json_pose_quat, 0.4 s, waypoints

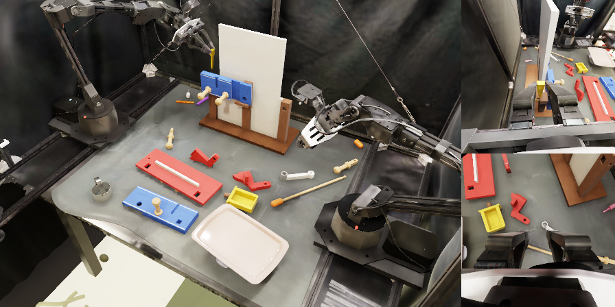R 64 -266 214, 18 55 -81, 96 -29 2, 23. L 284 162 282, -1 -92 -40, -100 -3 8, 16. Camera -682 -461 855, 64 36 -68, 49 -87 0
{"right": {"position": [0.064, -0.266, 0.214], "rotation": [0.173, -0.761, -0.572, -0.251], "gripper": 0.023}, "left": {"position": [0.284, 0.162, 0.282], "rotation": [0.404, 0.615, -0.568, 0.369], "gripper": 0.016}}

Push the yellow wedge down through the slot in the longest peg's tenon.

{"right": {"rotation": [0.174, -0.761, -0.572, -0.251], "gripper": 0.025}, "left": {"position": [0.288, 0.152, 0.263], "rotation": [0.415, 0.604, -0.568, 0.373], "gripper": 0.000}}
